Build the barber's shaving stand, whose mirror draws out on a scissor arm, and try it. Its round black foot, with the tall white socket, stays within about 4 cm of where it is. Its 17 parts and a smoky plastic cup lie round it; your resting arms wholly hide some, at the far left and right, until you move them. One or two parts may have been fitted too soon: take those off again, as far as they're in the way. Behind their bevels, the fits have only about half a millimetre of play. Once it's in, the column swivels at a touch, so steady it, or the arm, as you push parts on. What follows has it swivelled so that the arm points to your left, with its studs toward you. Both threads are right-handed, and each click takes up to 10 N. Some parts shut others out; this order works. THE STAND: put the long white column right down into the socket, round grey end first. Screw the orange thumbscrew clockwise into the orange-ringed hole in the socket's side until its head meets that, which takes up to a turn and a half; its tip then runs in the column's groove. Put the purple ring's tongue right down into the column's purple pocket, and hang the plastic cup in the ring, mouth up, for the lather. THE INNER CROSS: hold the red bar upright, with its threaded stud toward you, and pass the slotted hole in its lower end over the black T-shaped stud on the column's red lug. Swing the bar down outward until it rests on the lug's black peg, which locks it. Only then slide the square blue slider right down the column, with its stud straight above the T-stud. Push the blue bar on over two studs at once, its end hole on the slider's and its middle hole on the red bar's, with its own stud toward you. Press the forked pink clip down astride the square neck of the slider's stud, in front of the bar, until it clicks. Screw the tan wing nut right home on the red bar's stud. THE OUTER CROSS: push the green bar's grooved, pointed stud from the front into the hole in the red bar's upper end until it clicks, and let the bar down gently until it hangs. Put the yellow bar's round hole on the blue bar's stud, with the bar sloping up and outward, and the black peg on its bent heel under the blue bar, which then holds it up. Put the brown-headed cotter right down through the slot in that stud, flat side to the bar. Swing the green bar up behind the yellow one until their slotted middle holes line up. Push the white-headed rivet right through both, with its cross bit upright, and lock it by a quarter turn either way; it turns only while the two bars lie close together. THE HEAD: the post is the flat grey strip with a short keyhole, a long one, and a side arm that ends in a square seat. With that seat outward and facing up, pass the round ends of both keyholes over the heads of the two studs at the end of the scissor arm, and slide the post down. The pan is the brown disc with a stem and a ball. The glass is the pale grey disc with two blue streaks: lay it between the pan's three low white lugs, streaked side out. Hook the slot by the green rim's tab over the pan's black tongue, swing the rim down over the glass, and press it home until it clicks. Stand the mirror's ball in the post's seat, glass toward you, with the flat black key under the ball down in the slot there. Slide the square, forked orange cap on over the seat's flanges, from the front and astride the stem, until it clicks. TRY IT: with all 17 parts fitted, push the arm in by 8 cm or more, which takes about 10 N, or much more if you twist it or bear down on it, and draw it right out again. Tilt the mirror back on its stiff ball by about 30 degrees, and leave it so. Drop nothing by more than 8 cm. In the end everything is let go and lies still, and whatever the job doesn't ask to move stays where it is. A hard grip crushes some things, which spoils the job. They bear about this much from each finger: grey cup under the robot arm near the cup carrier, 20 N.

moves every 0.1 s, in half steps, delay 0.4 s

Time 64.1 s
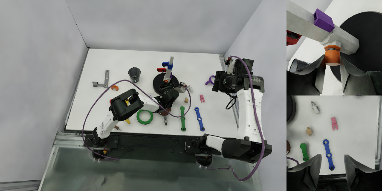C562 R600670357507583556599500489045 L536707391518518597561576475026

L498500500523498557490
L498500502523498557490
L498500502523500557490
L498500502521500557490
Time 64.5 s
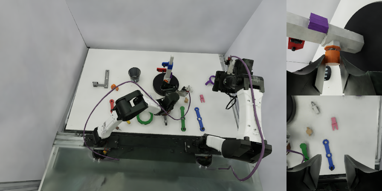C562 R600670357507583556599500489045 L536707391515511598540590484026

L498500502521500557490
L498500502514500541490
L498498500510500528490
L498498500505502514490
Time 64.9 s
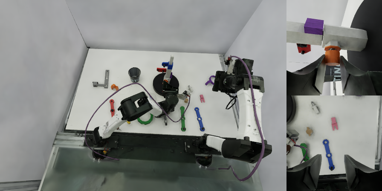C562 R600670357507583556599500489045 L536707392512502599515599496026

L498500500502502508490
hold
hold
hold
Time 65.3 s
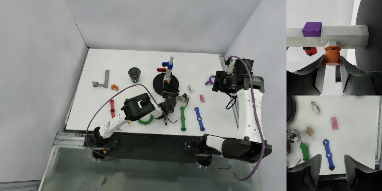C562 R600670357507583556599500489045 L536707392512497599496600503026

hold
L496500500500500498540
L496500500500500498540
L496500500500500500536
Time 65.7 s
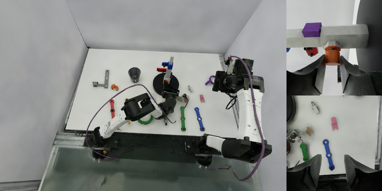C562 R600670357506583556599500489045 L536707392512497599493600504026

L500508498
L504510494496502506500
L504512494496502506500
L504510494496502506500
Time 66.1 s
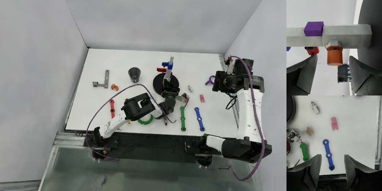C562 R600670357506583556599500489045 L535706392511495599496600505063

L506508496496514504500
L506506498496524502500
L506500500496534500500
L512486501496540494500
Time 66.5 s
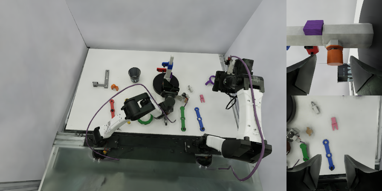C562 R600670357506583556599500489045 L534706392511495599495600505064

L510482507495540490500
L511480509497542488500
L511478509483530445500
L510476505468520402500
